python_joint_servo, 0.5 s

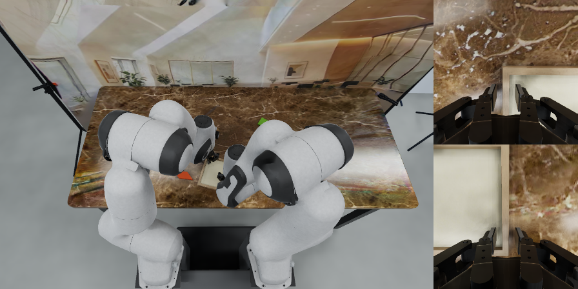R joints 19 4 8 -171 -5 175 3, 267 -73 26, 0 0 -100, -27 -96 0, 27. L joints -21 15 -3 -150 2 164 -56, 392 46 26, -1 0 -100, -26 -97 0, 27. Camera -139 9 1144, 48 -1 -88, -1 -100 1
right.servo_j([0.330, 0.069, 0.148, -2.990, -0.091, 3.057, 0.058])
right.gripper.move(0.027)
left.servo_j([-0.369, 0.264, -0.051, -2.611, 0.043, 2.869, -0.975])
left.gripper.move(0.027)

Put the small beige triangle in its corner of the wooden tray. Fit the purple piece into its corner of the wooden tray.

right.servo_j([0.314, -0.090, 0.223, -3.011, 0.109, 2.919, -0.081])
left.servo_j([-0.364, 0.167, -0.060, -2.625, 0.024, 2.786, -0.961])
